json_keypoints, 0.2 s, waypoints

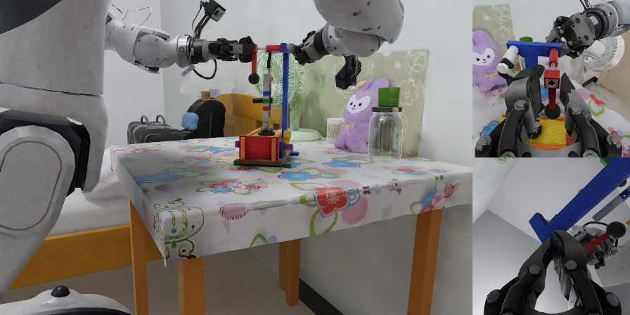R 493 -31 272, 0 99 -14, -72 -9 -69, 0. L 401 26 284, 79 -61 2, -61 -79 6, 17. Camera -22 -813 207, 41 89 -20, 91 -42 0
{"right": {"points": [492.7, -150.0, 288.6, 500.3, -30.2, 278.8, 486.0, -32.1, 264.9]}, "left": {"points": [306.2, 99.9, 281.1, 389.4, 11.6, 284.7, 412.2, 40.7, 282.5]}}

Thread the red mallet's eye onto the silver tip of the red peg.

{"right": {"points": [493.0, -150.1, 288.6, 500.6, -30.4, 278.7, 486.2, -32.3, 264.9]}, "left": {"points": [306.9, 99.3, 281.1, 394.5, 16.6, 284.4, 408.3, 34.2, 283.0]}}
